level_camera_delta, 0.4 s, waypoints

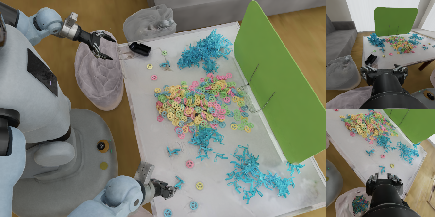R 30 947 168, 46 86 21, 83 -33 -46, 40. L -229 905 784, 81 59 -2, -3 0 -100, 104. Camera 1005, 0 89 46, 100 0 0

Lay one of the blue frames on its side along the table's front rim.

R511512501486487507499
